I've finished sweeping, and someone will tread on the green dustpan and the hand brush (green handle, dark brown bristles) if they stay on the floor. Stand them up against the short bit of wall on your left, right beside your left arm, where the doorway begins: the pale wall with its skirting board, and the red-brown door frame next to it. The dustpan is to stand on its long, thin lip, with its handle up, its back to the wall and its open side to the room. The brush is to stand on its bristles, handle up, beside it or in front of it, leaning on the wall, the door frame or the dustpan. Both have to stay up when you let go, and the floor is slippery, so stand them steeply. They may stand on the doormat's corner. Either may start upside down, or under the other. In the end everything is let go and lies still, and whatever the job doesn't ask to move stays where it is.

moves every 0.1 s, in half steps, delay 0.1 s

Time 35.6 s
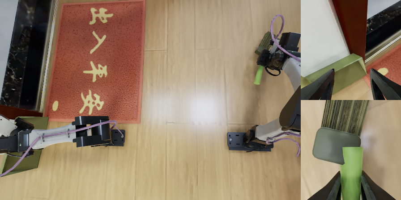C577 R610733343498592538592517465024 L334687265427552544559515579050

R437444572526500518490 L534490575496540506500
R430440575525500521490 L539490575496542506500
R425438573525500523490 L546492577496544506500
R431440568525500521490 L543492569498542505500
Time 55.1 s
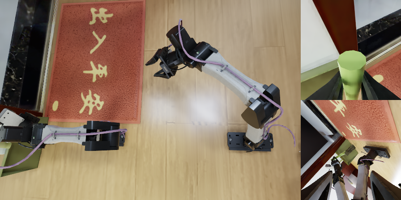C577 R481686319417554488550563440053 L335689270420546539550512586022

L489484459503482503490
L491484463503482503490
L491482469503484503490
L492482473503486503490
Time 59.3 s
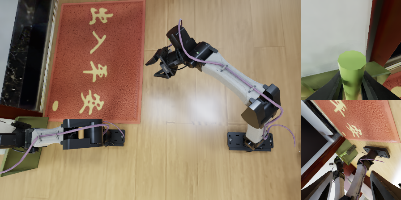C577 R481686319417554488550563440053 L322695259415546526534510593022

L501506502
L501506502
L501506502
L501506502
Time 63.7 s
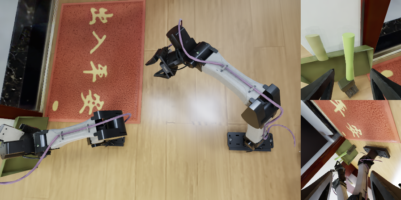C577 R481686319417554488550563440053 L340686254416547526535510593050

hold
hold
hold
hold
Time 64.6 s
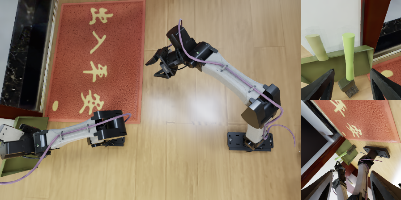C577 R481686319417554488550563440053 L340686254416547526535510593050

done
